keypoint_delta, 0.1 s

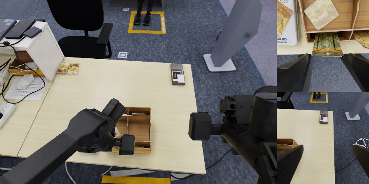R 213 392 195, 2 65 76, 100 -1 -2, 86. L -103 598 161, 6 100 2, 100 -6 -7, 71. Camera 696, 0 82 57, 100 0 0

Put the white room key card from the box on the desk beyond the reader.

R500500500500500500500500500 L498515508498499493507500493
